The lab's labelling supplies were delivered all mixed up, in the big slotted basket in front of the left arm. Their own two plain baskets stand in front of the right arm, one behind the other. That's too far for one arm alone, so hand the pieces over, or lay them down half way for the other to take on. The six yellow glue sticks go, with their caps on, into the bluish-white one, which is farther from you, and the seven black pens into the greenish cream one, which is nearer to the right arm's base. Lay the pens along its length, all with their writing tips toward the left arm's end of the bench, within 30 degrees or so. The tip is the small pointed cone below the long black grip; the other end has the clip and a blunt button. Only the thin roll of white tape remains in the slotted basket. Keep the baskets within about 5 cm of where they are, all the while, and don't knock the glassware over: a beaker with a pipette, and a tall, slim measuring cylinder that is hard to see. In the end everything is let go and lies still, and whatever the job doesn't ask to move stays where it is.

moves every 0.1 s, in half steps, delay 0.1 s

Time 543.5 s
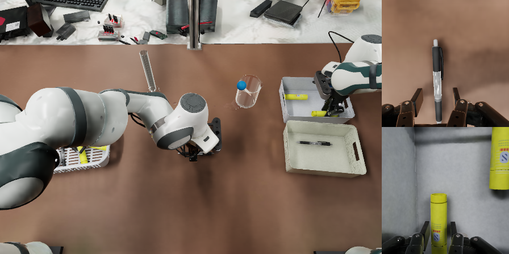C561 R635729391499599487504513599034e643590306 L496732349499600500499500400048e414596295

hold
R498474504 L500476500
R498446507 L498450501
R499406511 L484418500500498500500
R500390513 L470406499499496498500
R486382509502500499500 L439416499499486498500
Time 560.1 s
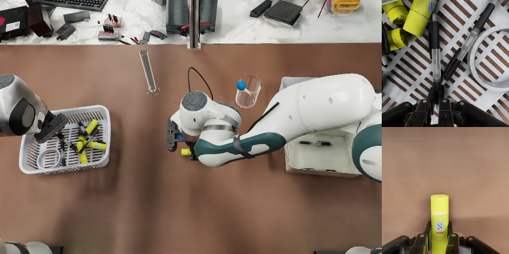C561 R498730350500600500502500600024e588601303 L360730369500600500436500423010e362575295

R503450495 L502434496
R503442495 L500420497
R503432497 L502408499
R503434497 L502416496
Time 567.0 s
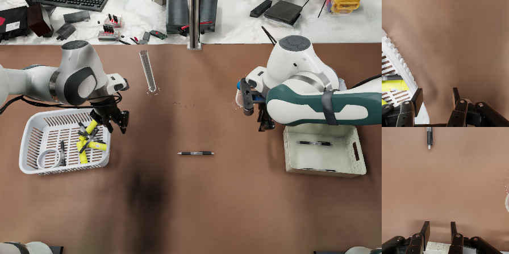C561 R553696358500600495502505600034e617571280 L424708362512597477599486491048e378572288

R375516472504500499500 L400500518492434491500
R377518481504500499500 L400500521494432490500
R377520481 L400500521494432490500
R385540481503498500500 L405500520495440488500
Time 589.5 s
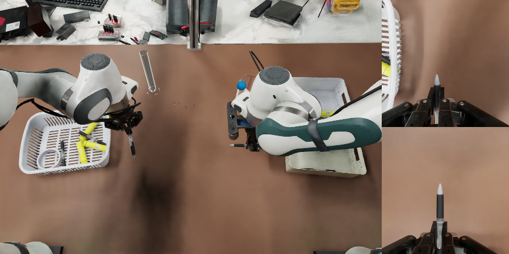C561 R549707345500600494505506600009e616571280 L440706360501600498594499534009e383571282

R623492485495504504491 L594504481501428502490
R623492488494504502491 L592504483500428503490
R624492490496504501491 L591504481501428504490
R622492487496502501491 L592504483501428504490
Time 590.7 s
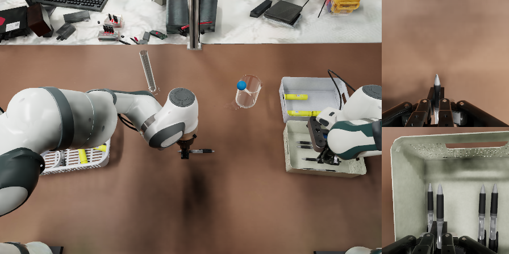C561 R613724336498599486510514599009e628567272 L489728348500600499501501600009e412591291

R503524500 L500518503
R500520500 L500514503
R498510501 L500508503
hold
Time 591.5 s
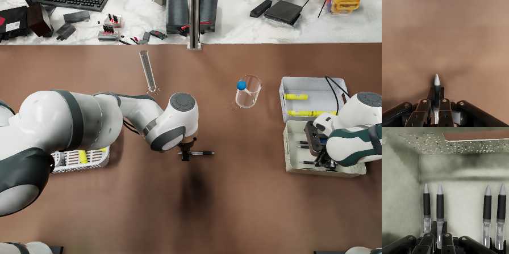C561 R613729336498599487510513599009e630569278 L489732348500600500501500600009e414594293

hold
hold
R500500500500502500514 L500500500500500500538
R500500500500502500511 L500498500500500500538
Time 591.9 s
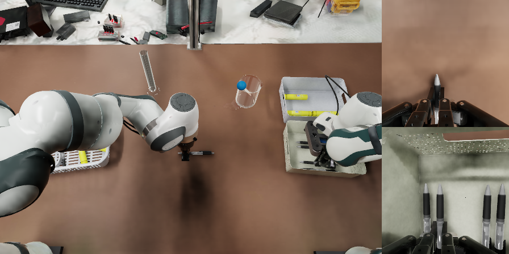C561 R613729336498599487510513599009e630569278 L489732349500600500501500600010e414593292

R500474503500500500511 L500474500500500500537
R501446507 L497450500500500500529
R483410511 L481416495500504500519
R465396514 L465404493498510501510
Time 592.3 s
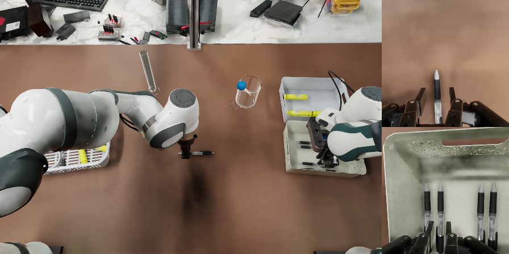C561 R613721337499599487510513599020e627567272 L489725349500600501501499600042e411590290

R422418516500498500500 L431414490498524501500
R395444515503496500500 L406432488497536500500
R374488512503498500500 L385466484499540498500
R377506512503498500500 L381486482500542497500
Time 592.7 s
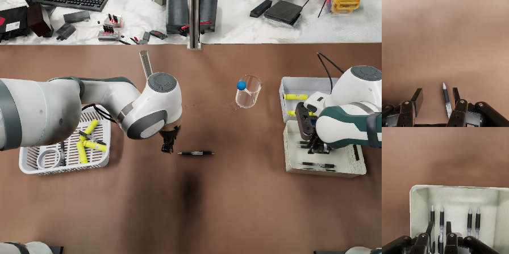C561 R595706340499599489508511599020e621564261 L473709348499600500522500598048e399577283

R377520515503498500500 L382500481499542498500
R375518516506498500500 L381500482499542498500
R375516513507498499500 L383498486499542498500
R375514513506498498500 L382500481500542497500
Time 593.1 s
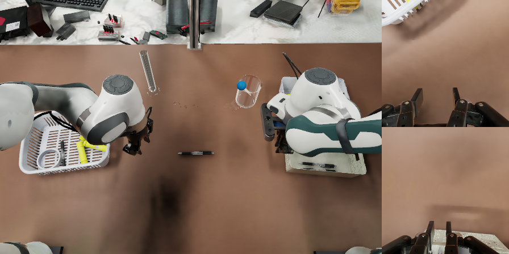C561 R568708343499600493506507600020e619567271 L448708345499600500552500585048e385569276

R377516515504498499500 L381500482500542497500
R376516518503498500500 L381498485499540498500
R375516516504498499500 L381498485500540500500
R374516515504498499500 L383498486502542499500
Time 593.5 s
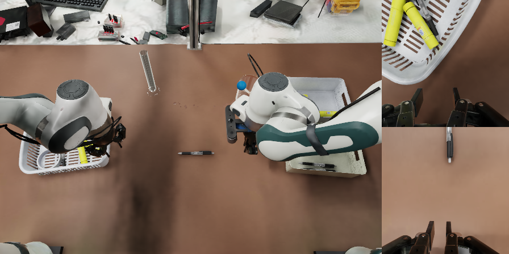C561 R541711345499600496503504600020e613574285 L422708342499600500576501565048e374565267

R375516516504498499500 L382500484502540499500
R379516518504498499500 L382498487499536498500
R402514517 L407500489500522500500
R422510510 L427500491500510500500
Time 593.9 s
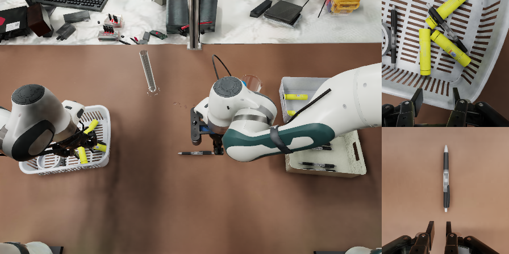C561 R515714347499600500501500600020e603584295 L398708339500600500591500542048e365563259

R466504510 L468500493
R492502506 L490498498
R505502503
hold
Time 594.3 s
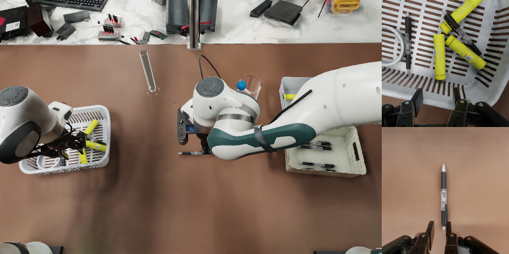C561 R508715348500600500501500600020e598589298 L391707339500600500592500539048e362563256

hold
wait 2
R477512501500500500507 L490520522500500500491
R453522503500500500507 L481542542500500500491
R446548504500500500505 L477574556500500500493
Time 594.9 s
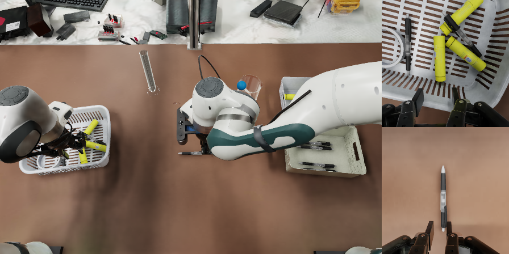C561 R505716348499600500501500600024e597590299 L390710341500600500592500539042e364564260

R461562507 L483586551
R485554507 L493570529
R494536505 L497552513
R500524503 L501534502
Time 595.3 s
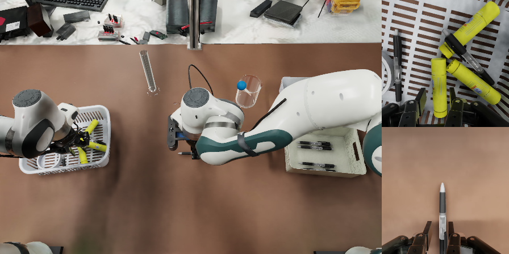C561 R499727349499600500501500600027e590599303 L387725349499600500592501539038e372568280

R498526501 L501532502
R497524503 L500524503
R497516505 L501516504
R498506504 L500506503
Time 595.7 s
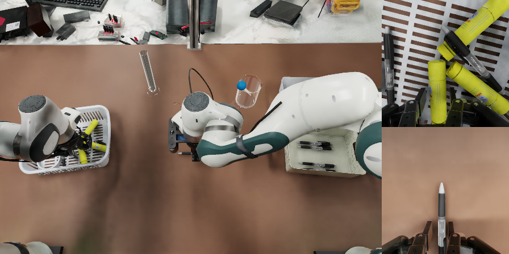C561 R499732349499600500501500600027e589602304 L387731349500600500592500539038e375571285

L498504501
hold
hold
hold
hold
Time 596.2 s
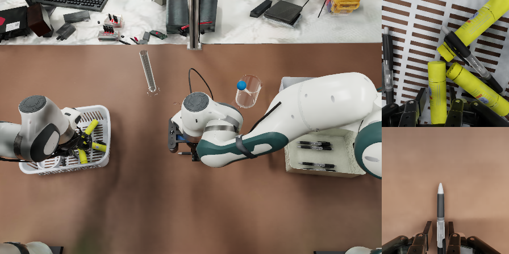C561 R499732349499600500501500600027e589602304 L387731349500600500592500539038e375571286

hold
hold
hold
R499500498500500500474 L500500500500500500461
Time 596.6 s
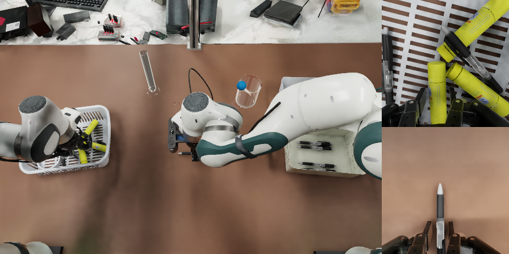C561 R498732349499600500501500600027e589602304 L387731349500600500592500539038e375571286

R500500500500500500474 L500500500500500500461
R500500500500500500476 L500500500500500500464
R500500500500500500486 L500500500500500500474
R500484500500500500491 L500482500500500500476
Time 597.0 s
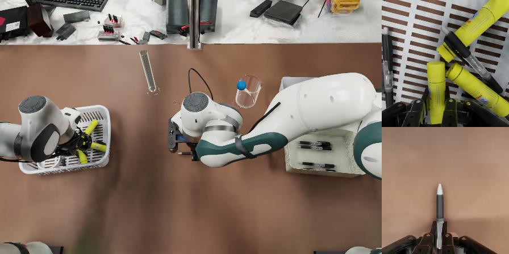C561 R498732349499600500501500600009e589602304 L387731349500600500592500539023e375571285

R500468500500500500491 L500464500500500500476
R502452499499500498491 L500442497500500500476
R503450495 L499434496
R503440495 L499420496
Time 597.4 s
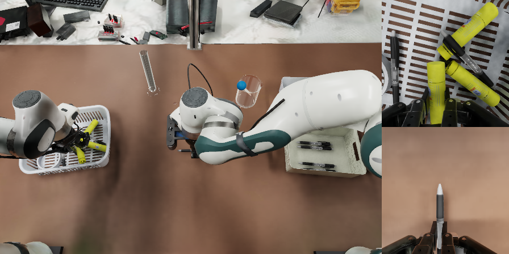C561 R498726349500600500501500600009e590599302 L387723349501600501592499539023e372568278

R502430496 L497406497
R505432496 L497414497
R503446495 L497434497
R503478495 L496474498
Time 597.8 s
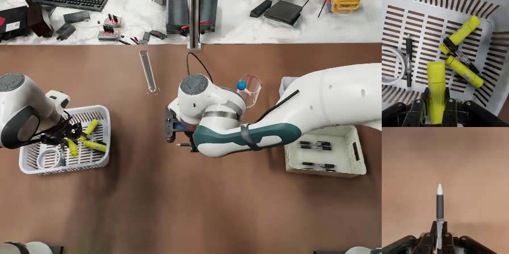C561 R498712349500600500501500600009e593593299 L387706349501600501592499539023e364563262

R503496497 L497494500
R503504497
hold
hold
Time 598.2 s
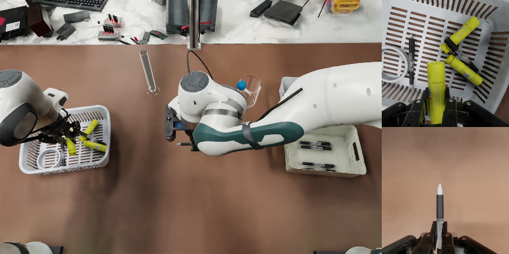C561 R498711349500600500501500600009e594592298 L387704349501600500592499539023e363563260

hold
R536496499 L531500500500506500490
R570494499 L564500501500512500490
R611492498 L605504501498534501490
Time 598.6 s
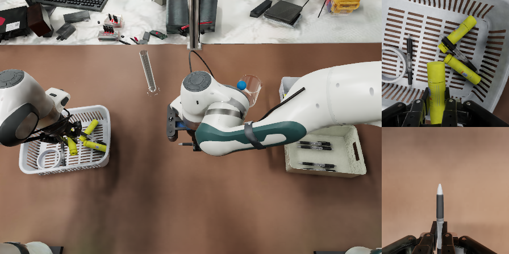C561 R503710349500600500501500600009e596590297 L391704349500600501593500536023e365563261

R624492495501502502491 L616506502498554501490
R630492493 L621506501497564500490
R628492494500504500491 L618504500499566498490
R625492494 L618504500499564498490
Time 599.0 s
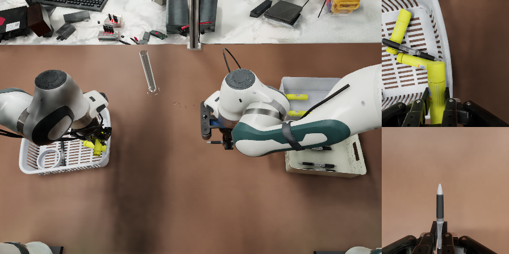C561 R529709349500600500503500600009e609578289 L415705349500600501600501494023e372565267

R625492497500502503491 L619504499497566500490
R627490495500504503491 L619506502497566500490
R627492495 L618504503497566500490
R622492497500502500491 L619504502500566500490
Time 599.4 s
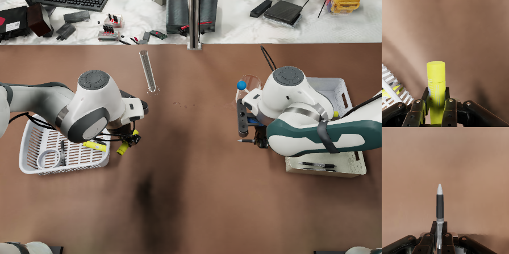C561 R557707349500600500506500600009e617570277 L441706349500600500584500445023e382568275

R624492498 L618504500498566501490
R628492497501504502491 L619504502498566501490
R625492497 L618504503498566501490
R625498497500502500491 L618510503500566500490
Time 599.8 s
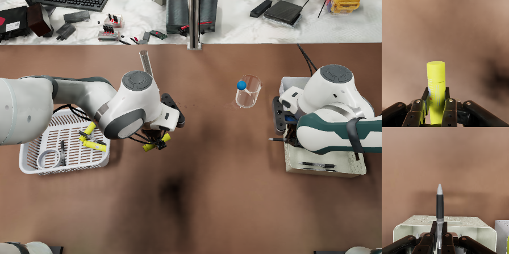C561 R584706349500600500508500600009e621565266 L467707348500600500545500411023e393574283

R624506498 L616516502498566501490
R608542501500502500491 L603544505498550501490
R594574500 L593566505498536501490
R554592502 L561584504501518502490
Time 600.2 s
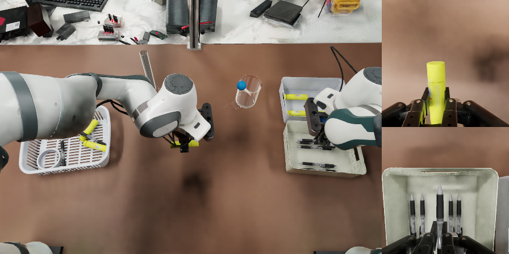C561 R609710348500600500510500599009e624565264 L490713348500600500504500400023e404585291

R528586505 L538584505
R502558506 L512560505
R500538503 L505540503
R501520504 L500520503
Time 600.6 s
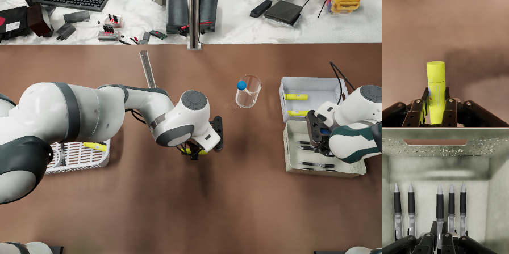C561 R615726348500600500510500600009e631570280 L497729349500600500499500400023e412596298

R500518503 L501516502
R500512503 L501510502
R501504502 L501504502
hold
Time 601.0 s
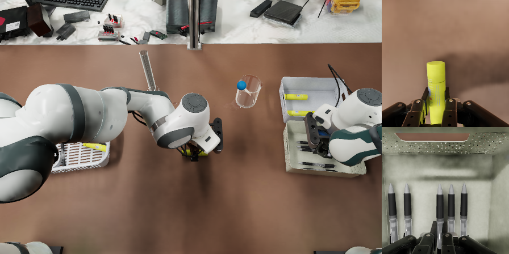C561 R615729349500600500510500600009e632571283 L498732349500600500499500400023e413598298

hold
hold
hold
hold
hold
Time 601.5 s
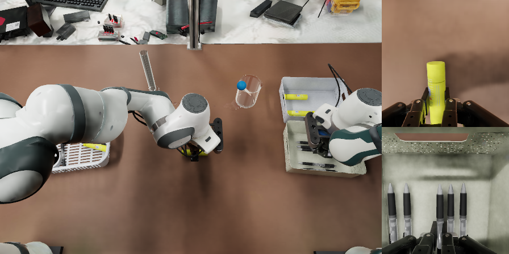C561 R615729349500600500510500600009e632571283 L498732349500600500499500400023e414598298

R500500500500500500514 L500500500500500500524
R500500500500500500511 L500498500500500500524
R500478500500500500511 L498474501500500500524
R500458500 L497448500500500500524
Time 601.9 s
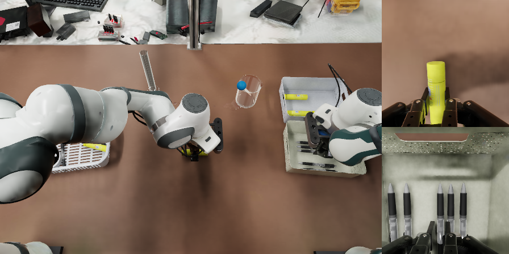C561 R615729349500600500510500599019e631570281 L498731349500600500499500400028e413597298

R490428498 L477414498497494500515
R481418495 L461402494497490500505
R452418496 L421418496499472498500
R429426497 L399440491499456498500
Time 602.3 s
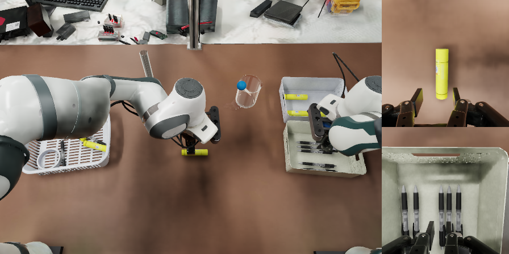C561 R612714349501600500510499599020e626566269 L492714350499600501507501400048e406587293

R402460499498496501500 L379474492499450498500
R397484498 L380490497499446498500
R395508499 L378504495499446498500
R396512504500498500500 L378504495502448499500
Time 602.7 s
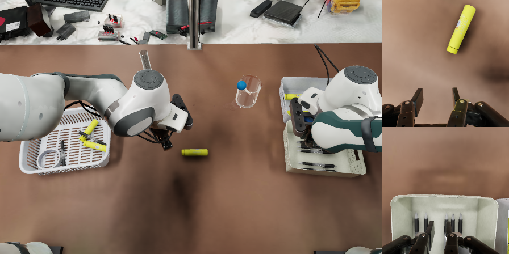C561 R592706348500600500508500600020e621565263 L466708349499600500546500411047e393575284

R393514503 L378500495502448499500
R393514503500498500500 L380498494502446499500
R393512503500496500500 L380500497499446498500
R393512503 L377500496500448500500
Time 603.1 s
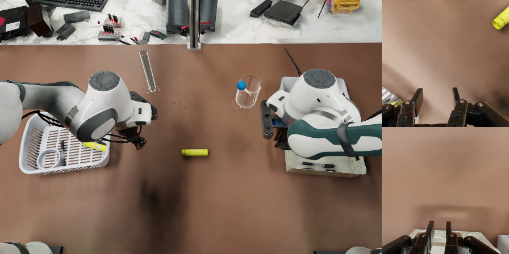C561 R569708348500600500506500600020e619567272 L440708349499600500578500437047e382568276

R393512503498498501500 L378500498502448499500
R393514503 L380500497502446499500
R393514503500498500500 L378500495502446499500
R393514503500496500500 L378500498500448500500
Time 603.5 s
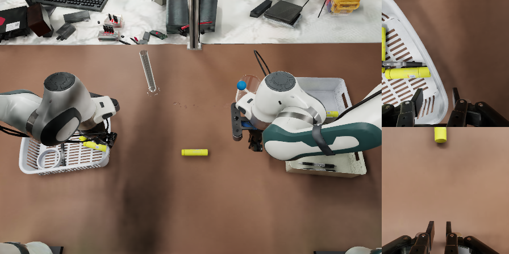C561 R546711348500600500504500600020e615573284 L413708349500600500597500475047e373565269

R393512503 L378500498500448500500
R396512506500498500500 L377500499500446500500
R396512504 L379500499501452502500
R398512502499498498500 L382500497501458502500
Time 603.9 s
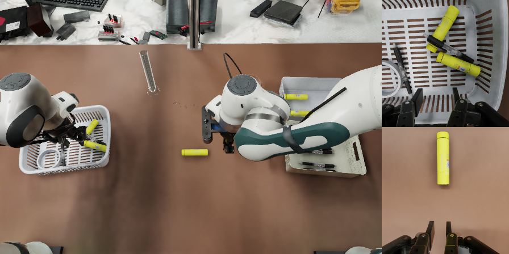C561 R523713348499600500502500600020e607581293 L387708349500600500599500516047e366564264

R420510504 L405500499500476500500
R438508507 L425500501502492499500
R473506505 L466500500
R491502502 L492500496
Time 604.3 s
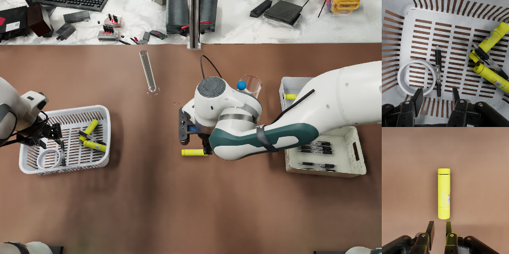C561 R508715348500600500501500600020e599588298 L368707349500600500595500532047e362563261

L506500498
hold
hold
hold
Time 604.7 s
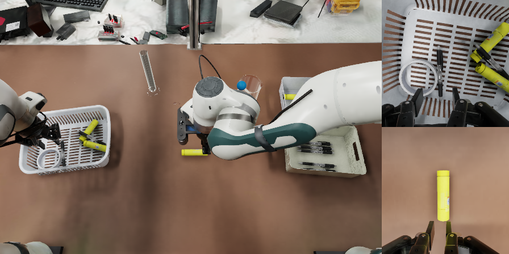C561 R508715348500600500501500600020e598589298 L368707349500600500595499532047e362563261

R474510501501500502521 L492522522500500500476
R450520503501500502521 L485542544500500500476
R446546504500500500518 L482574557498500501478
R460562508499500498509 L485586554498500501489
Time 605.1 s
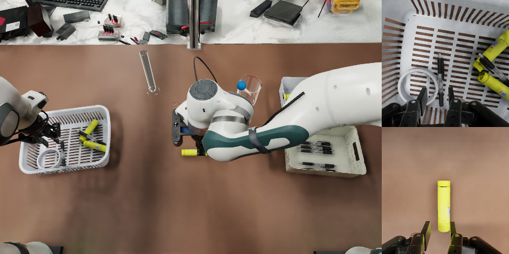C561 R501718348499600500501500600036e595593300 L365713354500600500595500532030e364565270

R484554509 L494570531
R492536506 L500552513
R500524503 L503532500
R498526501 L500530500
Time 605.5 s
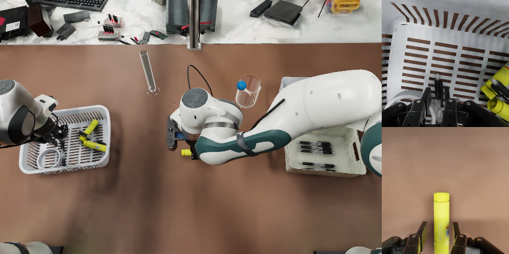C561 R498728349500600500501500600041e590600303 L364727359499600500595501532023e368571287

R498524501 L500524503
R497516503 L501518504
R497504503 L501508502
R497502503
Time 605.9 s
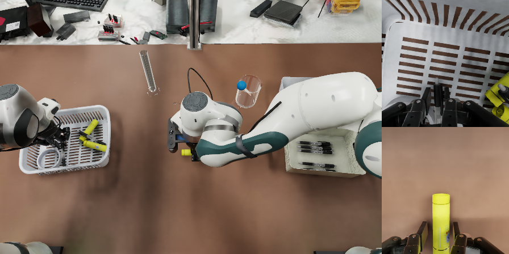C561 R498732349500600500501500600041e589602304 L364731359499600500595501532023e369573291

hold
hold
hold
hold
hold
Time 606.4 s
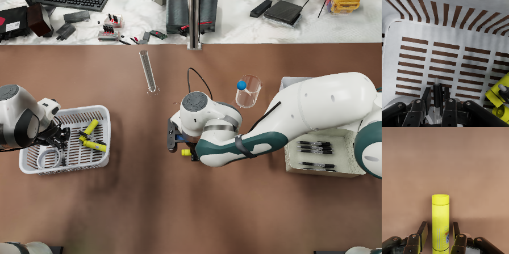C561 R498732349500600500501500600041e589602304 L364732359500600500595500532023e369573292

hold
hold
R500500500500500500460 L500500500502500499476
R500500500500500500460 L500500500502500499476
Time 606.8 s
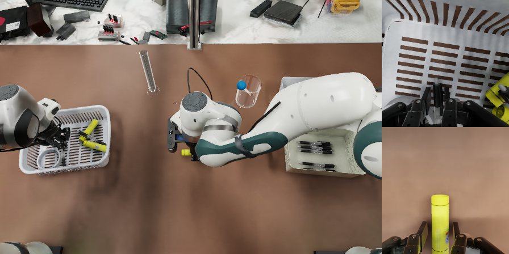C561 R498732349500600500501500600040e589602304 L364732359500600500595500532022e369573292

R500500500500500500462 L500500500500500500479
R500502500500500500472 L500500500498500501486
R500486500500500500477 L500482503500500500486
R500470500500500500477 L498464507500500500486
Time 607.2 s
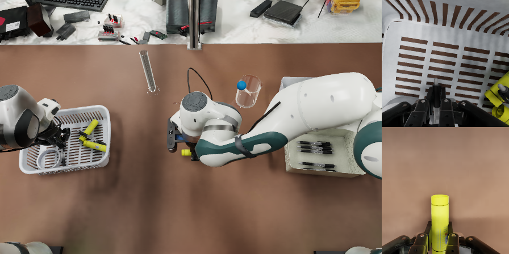C561 R498732349500600500501500600024e589602304 L364731359500600500595500532013e368573291

R500452497500500500477 L498442507
R503448495 L500434506
R505440496 L499420508
R503432497 L499408511
